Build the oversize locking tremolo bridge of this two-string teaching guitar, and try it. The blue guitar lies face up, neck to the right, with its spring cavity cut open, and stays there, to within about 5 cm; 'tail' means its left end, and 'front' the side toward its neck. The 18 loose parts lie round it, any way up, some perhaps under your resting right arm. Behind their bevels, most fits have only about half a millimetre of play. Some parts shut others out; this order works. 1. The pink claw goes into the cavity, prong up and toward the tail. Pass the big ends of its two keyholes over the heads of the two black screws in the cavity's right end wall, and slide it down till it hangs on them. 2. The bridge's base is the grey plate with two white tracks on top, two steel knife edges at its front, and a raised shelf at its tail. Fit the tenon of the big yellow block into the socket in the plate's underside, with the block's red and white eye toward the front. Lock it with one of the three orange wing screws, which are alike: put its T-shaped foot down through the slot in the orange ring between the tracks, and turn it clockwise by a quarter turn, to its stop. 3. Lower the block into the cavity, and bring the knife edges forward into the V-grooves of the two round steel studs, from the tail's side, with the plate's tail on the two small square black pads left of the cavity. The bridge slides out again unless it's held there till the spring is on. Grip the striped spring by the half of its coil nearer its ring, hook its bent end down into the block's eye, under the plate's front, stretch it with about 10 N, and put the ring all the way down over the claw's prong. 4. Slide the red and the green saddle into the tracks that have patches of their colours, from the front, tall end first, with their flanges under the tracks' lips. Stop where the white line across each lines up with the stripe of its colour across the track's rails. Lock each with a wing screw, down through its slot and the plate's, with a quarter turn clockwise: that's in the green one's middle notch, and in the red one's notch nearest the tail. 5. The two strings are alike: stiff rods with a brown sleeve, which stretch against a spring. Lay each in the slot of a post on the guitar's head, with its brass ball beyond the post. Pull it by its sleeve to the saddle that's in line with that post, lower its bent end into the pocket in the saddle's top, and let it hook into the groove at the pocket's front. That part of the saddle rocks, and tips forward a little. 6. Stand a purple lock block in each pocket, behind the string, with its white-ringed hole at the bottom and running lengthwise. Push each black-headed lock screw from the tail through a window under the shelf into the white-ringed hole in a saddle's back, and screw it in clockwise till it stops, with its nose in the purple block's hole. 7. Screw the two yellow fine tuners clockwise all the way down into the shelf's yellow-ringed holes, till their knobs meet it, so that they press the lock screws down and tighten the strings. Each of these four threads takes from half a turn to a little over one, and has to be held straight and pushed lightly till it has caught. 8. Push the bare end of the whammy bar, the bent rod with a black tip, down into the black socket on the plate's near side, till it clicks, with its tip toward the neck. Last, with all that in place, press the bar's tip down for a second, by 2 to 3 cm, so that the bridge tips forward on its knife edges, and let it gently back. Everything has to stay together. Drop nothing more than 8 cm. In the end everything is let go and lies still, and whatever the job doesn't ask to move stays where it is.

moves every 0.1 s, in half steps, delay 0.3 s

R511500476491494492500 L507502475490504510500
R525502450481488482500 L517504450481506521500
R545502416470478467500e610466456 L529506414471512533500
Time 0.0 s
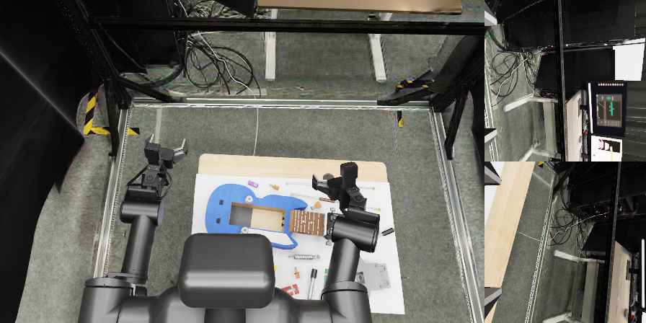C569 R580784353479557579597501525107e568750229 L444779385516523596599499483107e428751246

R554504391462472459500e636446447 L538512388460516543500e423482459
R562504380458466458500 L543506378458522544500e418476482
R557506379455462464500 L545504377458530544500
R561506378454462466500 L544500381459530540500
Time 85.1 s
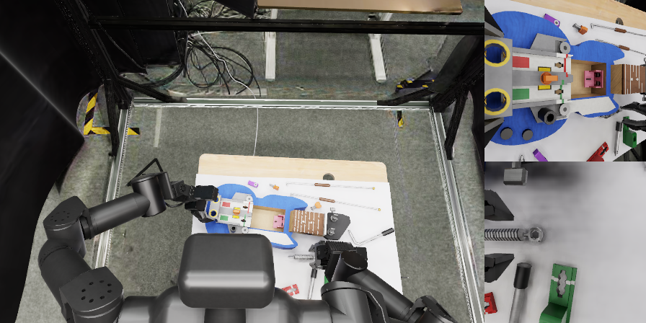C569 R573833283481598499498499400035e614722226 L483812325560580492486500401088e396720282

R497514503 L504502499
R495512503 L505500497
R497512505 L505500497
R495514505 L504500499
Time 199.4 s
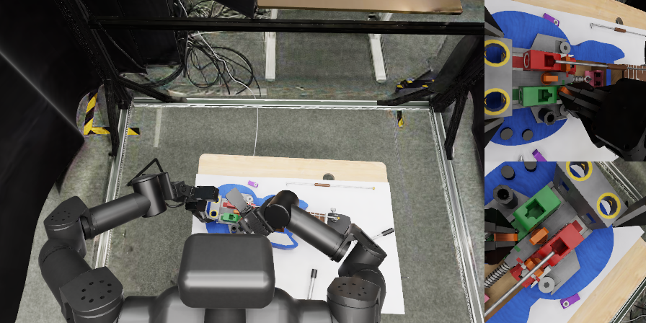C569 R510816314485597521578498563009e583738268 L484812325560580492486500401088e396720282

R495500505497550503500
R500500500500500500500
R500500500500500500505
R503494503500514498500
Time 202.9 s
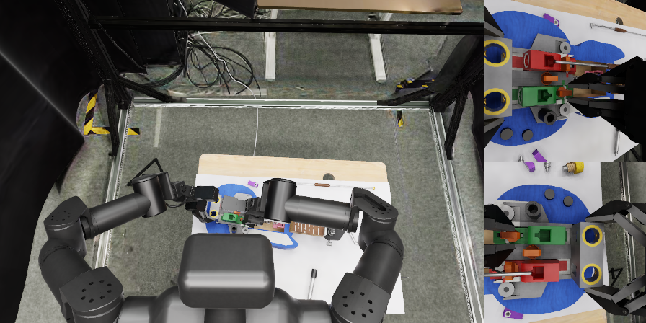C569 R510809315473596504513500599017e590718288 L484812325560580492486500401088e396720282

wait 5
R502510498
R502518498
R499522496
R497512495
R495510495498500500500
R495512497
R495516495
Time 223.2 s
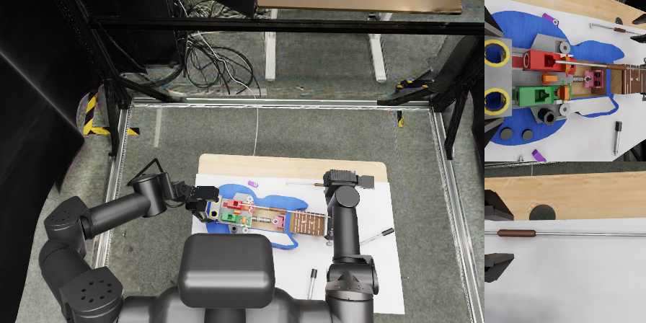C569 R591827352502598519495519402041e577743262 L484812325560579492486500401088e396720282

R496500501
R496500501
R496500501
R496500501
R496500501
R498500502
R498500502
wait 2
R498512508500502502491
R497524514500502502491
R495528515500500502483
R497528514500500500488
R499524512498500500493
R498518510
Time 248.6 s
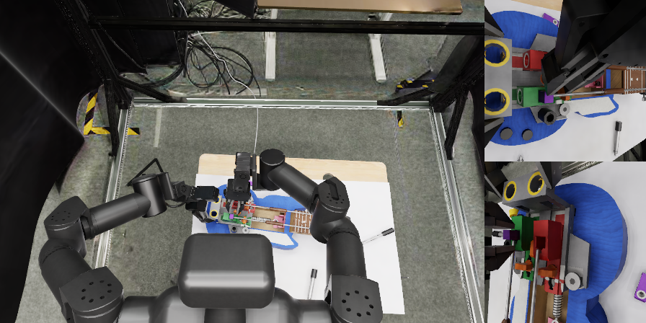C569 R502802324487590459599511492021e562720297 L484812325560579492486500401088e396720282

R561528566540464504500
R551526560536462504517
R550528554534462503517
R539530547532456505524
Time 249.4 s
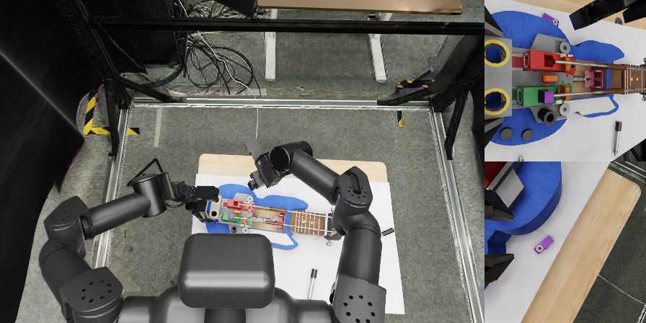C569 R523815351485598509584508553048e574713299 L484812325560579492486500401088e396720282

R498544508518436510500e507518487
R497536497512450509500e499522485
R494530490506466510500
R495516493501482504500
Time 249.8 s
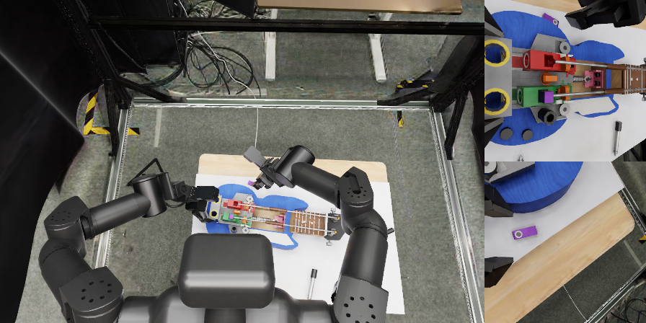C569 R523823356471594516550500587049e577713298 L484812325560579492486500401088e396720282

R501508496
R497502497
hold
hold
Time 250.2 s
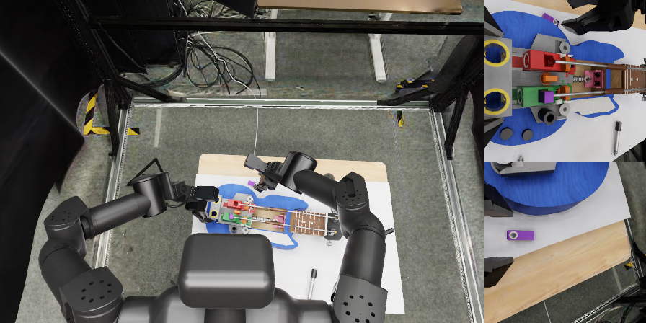C569 R523826355465593514537500593049e576715296 L484812325560579492486500401088e396720282

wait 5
R496512501500500500490
R491524502500500500490
R485532501500500500481
R485532501500500500486
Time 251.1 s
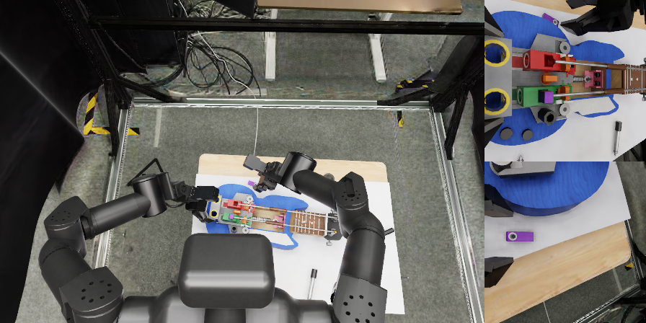C569 R522827355465593514536500593047e574716296 L484812325560579492486500401088e396720282

R488528499500500500492
R492522500
R494516501
R496514501
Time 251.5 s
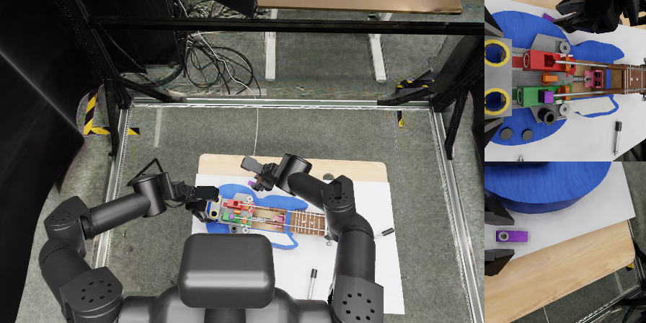C569 R520833356465593514536500593029e568720295 L484812325560579492486500401088e396720282

R496514501
R494514501
R494514501
R496510501
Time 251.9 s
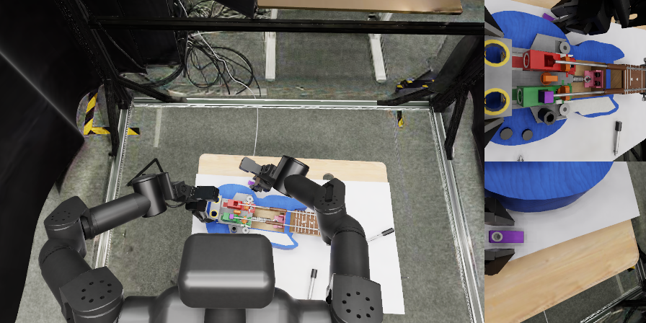C569 R519836356465593514536500593029e563723294 L484812325560579492486500401088e396720282

R498504500500500500471
R500500500500500500471
R500500500500500500483
R500500500500500500485
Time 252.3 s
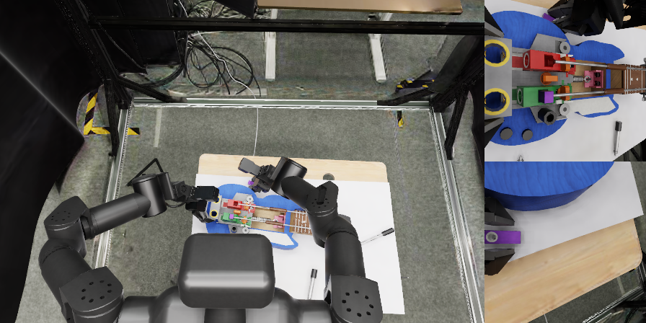C569 R518838356465593514536500593017e559725293 L484812325560579492486500401088e396720282

R500500500500500500485
R500500502500500500485
hold
hold
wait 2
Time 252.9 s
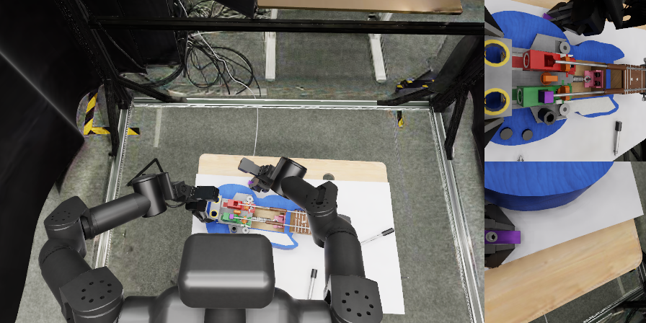C569 R518838356465593514536500593016e560724293 L484812325560579492486500401088e396720282

R500478500
R500456500
R503420505502494502490
R499398504503488505490
R497392487508466512490
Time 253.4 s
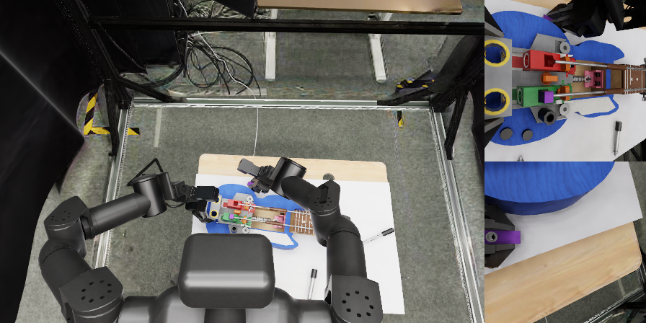C569 R518837355466593513536500593016e563722294 L484812325560579492486500401088e396720282

R496398471512444519490e593448493
R503412456516436520490e588458482
R502418451518436520490
R504426444522434519490
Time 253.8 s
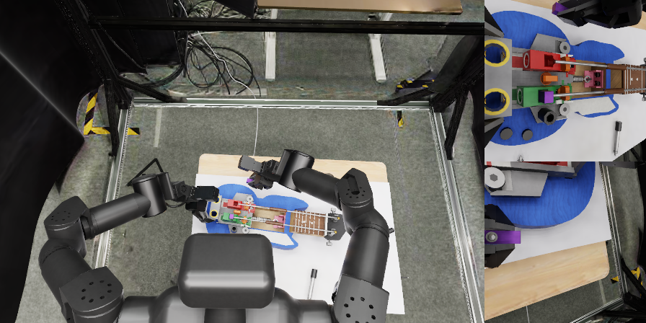C569 R516816350455589507511498599016e582710297 L484812325560579492486500401088e396720282

R508432442525436518490
R512446435526436514490
R512454435528436512490
R516468428529436508490e531488480
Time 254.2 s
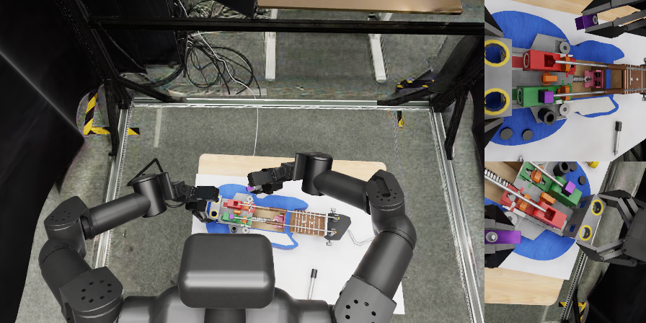C569 R516800338442582494464481591016e595703293 L484812325560579492486500401088e396720282

R518478424530436504490e529490482
R520496414527436500490
R523510411526436495490
R528528406521436488490
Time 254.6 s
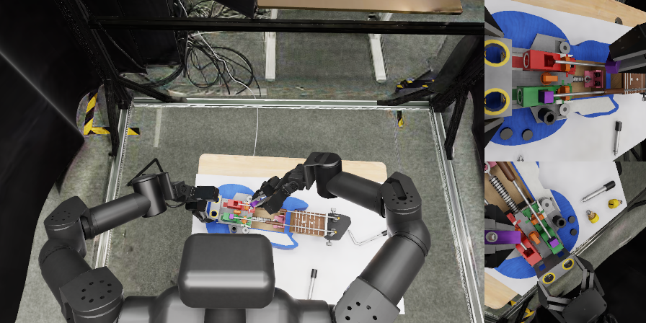C569 R519794322444581483427461556016e600699291 L484812325560579492486500401088e396720282

R531542404518436481490
R533556405513438476490
R532562407508442473490e469532512
R532572409502448470490e456546513
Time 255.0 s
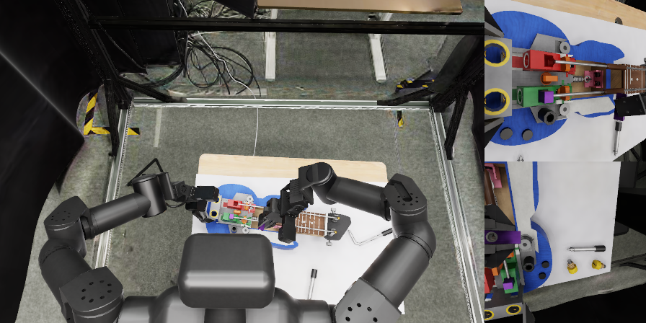C569 R526801302463589474407464509016e601699290 L484812325560579492486500401088e396720282

R528580408497454469490
R531586415495456466490
R534588419493460466490
R522578445495474476490
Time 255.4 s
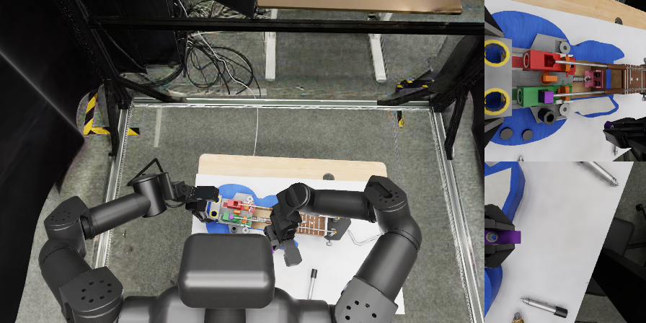C569 R533814287491595470405483474016e594705293 L484812325560579492486500401088e396720282

R508570471496488489490
R504552491
R501536494
R500518498
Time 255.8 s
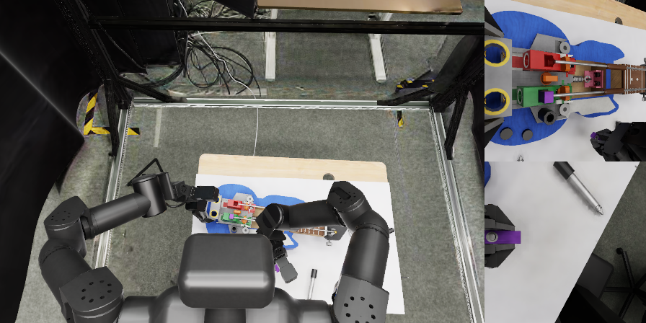C569 R539832274518593468412501452016e578716295 L484812325560579492486500401088e396720282

R498506498e502510492
Re506506493
hold
hold
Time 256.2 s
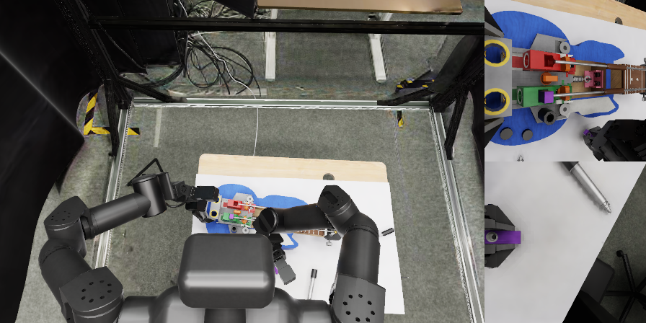C569 R539837273519593468413501451016e574720294 L484812325560579492486500401088e396720282

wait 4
R500506502
R500512502
R498510498
R499504496
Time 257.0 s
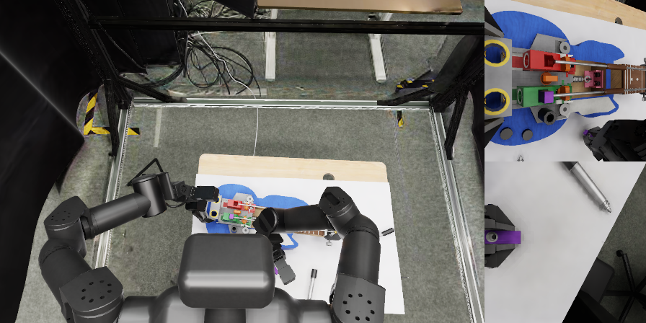C569 R539838273519593467412501452016e574721293 L484812325560579492486500401088e396720282

R500500500
hold
hold
hold
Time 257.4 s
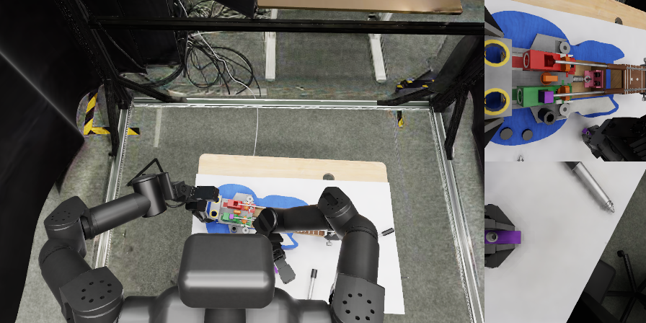C569 R539838274519593467412501452016e574721293 L484812325560579492486500401088e396720282

R500500500500500500514
R500500500500500500509
R500500500500500500507
hold
hold
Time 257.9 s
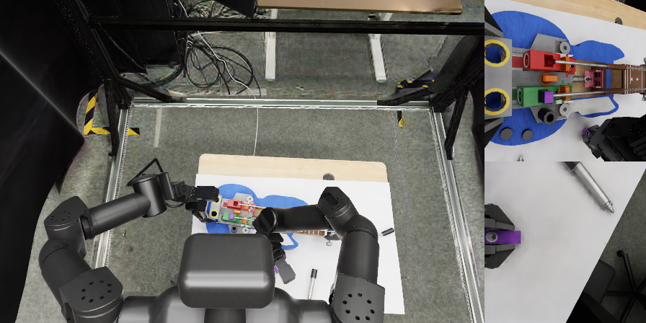C569 R539839274519593467412501452024e575721293 L484812325560579492486500401088e396720282

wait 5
R500500500522500511500
R500498498542500523500
R505494487545502528500
R505492477543500528500
R506494473544500526500
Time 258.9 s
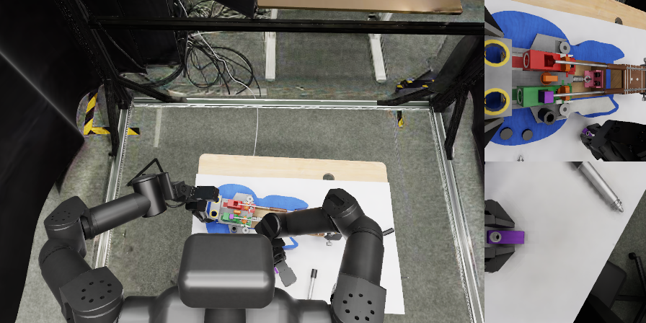C569 R539839276511598484412502452024e582720289 L484812325560579492486500401088e396720282

R508498473544502526500
R510500472541502527500
R513502470542500525500
R513504470542500523500
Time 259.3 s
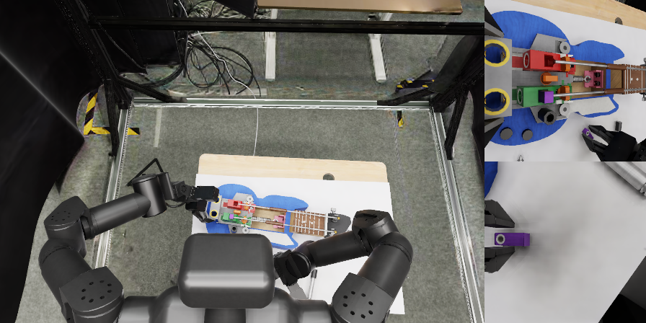C569 R538838276490597521412502452024e598720278 L484812325560579492486500401088e396720282

R515506470542500523500
R514508472522502513500e505526446
R513512476e505510475
R503502497500500500476
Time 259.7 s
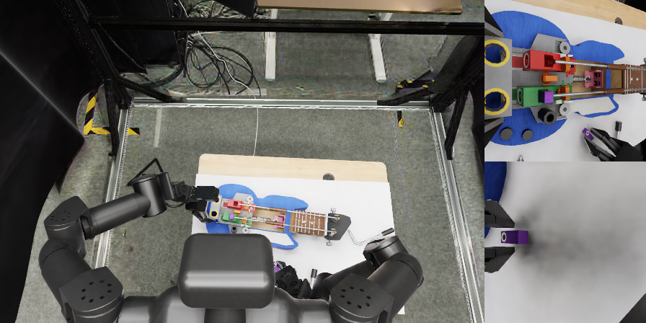C569 R538836275471580553413500451024e604725266 L484812325560579492486500401088e396720282

R502500498500500498476
R502500498498500498485
R502502498498500500485
R502502498500500500485
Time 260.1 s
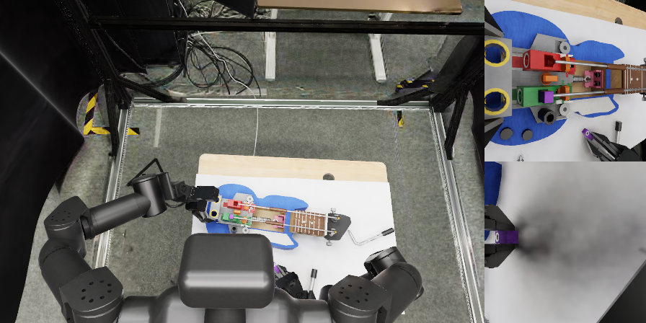C569 R540837272471579554412501452016e604727261 L484812325560579492486500401088e396720282

R504502499
R505502497
R503500497
R503500497
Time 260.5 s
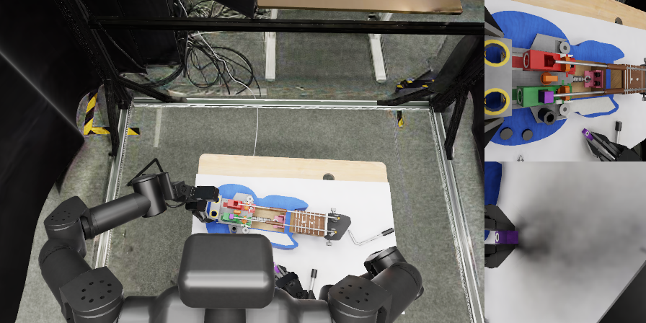C569 R539837272471579554412500452016e604727261 L484812325560579492486500401088e396720282

R502502498
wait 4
R502482498
R502462498
R482436519485516511490
R461420537473530521490
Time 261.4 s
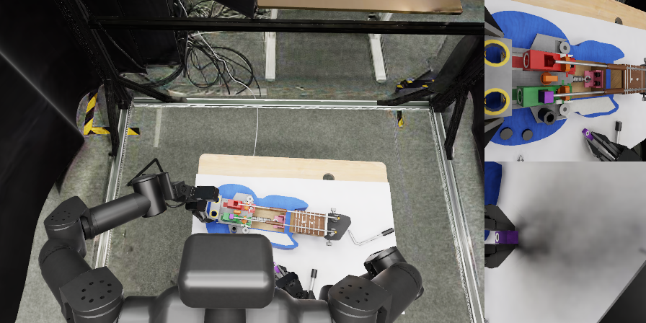C569 R540837272471579554412501452016e605726261 L484812325560579492486500401088e396720282

R444412560467540530490
R441418567462548533490
R439422573462550533490
R438424571462550533490
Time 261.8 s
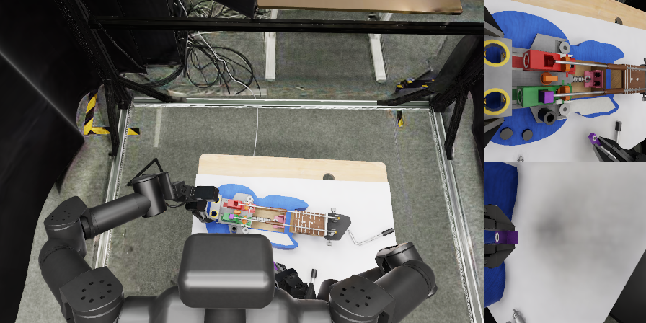C569 R534823276470585543406481472016e610718263 L484812325560579492486500401088e396720282

R444430572465550531490
R446436570465550531490e501492506
R450444571463550531490e499498504
R453448568462550533490
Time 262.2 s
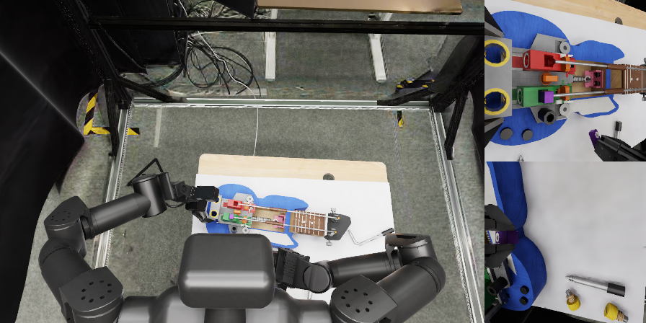C569 R522810288464589528411458518016e613713267 L484812325560579492486500401088e396720282

R457456566462550533490
R461464567463550531490
R465474568460550532490
R467480569460548534490
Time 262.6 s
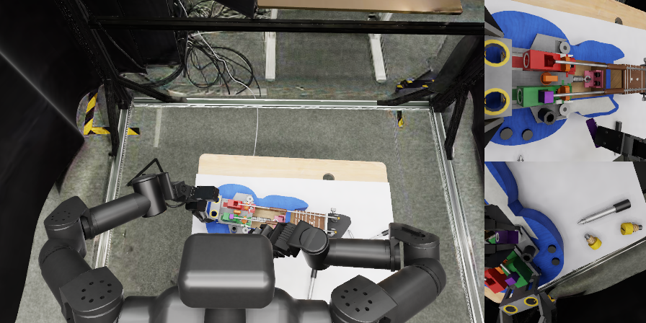C569 R513800300452586516437453562016e612713268 L484812325560579492486500401088e396720282

R475488568459546536490
R477494567459544538490
R484508566459542540490
R486516565458540542490
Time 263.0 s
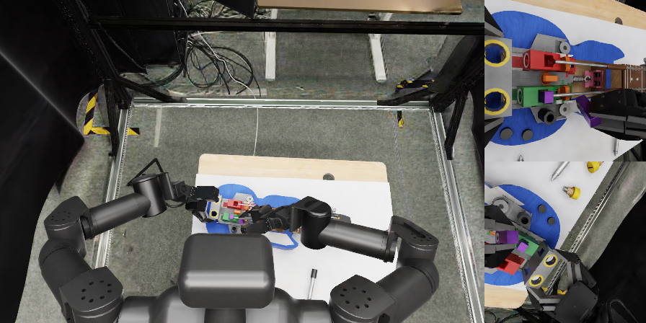C569 R505795314435576510476467591016e608716269 L484812325560579492486500401088e396720282

R495522550466530534490
R498520536477520524490e468540487
R496522518487510512490e476530489
R495524505497504505490
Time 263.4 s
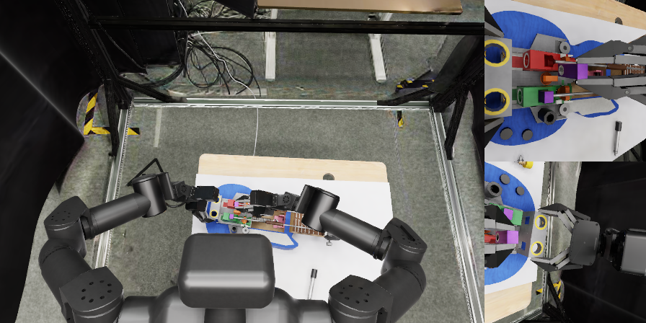C569 R503797326419557511509494599016e603723269 L484812325560579492486500401088e396720282

R496514499
R498504498
hold
hold
